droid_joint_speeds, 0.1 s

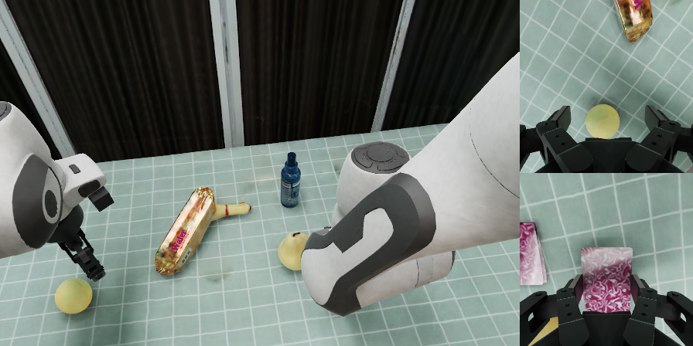R joints 10 11 5 -152 -4 163 68, 402 -133 48, 0 0 -100, -100 6 0, 52. L joints 22 -1 -13 -153 -6 154 18, 423 317 116, 4 -4 -100, -75 -67 -1, 85. Camera 36 5 755, 67 2 -74, 0 -100 -2

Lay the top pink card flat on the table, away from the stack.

[0.28, -0.04, 0.08, -0.09, -0.03, 0.05, 0.38, 0.48, -0.14, 0.07, -0.13, 0.07, -0.14, 0.10, -0.39, 0.00]
